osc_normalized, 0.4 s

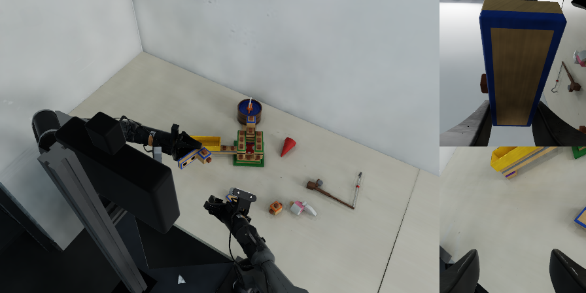R 128 -107 152, 47 73 -50, 41 -68 -60, 57. L 188 14 278, 27 -96 -6, -2 6 -100, 31. Camera -346 -411 1176, 51 33 -79, 53 -85 -1

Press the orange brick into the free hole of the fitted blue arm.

[0.076, -0.140, -0.197, -0.096, 0.127, -0.288, -0.17, 0.000, 0.000, 0.000, 0.000, 0.000, 0.000, 1.00]
